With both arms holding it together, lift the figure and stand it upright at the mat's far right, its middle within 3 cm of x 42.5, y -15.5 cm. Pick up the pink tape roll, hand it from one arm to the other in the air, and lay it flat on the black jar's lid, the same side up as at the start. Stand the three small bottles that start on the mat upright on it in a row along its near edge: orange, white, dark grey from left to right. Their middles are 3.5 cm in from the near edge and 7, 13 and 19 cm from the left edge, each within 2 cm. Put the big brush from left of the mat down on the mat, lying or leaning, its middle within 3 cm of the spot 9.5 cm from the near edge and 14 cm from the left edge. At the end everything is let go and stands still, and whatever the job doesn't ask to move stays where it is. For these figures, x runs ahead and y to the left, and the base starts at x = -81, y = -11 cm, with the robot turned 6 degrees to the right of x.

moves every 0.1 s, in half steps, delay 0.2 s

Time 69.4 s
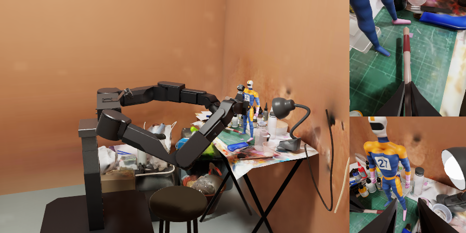C520 R597639671564523573575499434030e516674597 L578685710547572449427500432008e488641773

L508534500
L511538498
L511540498
L510536500
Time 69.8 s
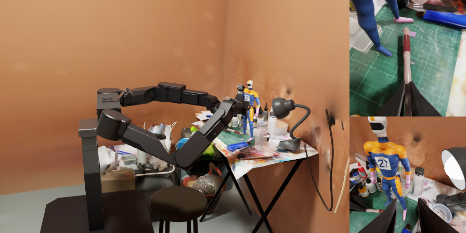C520 R597639671564523573575499434030e516674597 L579687710548572449427500432008e489642772

L506532501
L502528500
L500526498
L498526498
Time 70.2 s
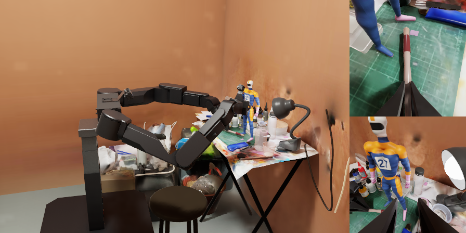C520 R597639671564523573575499434030e516674597 L581688711548572449427500432008e490643770

L498526498
L498526498
L500520498
L500510498
L502504500
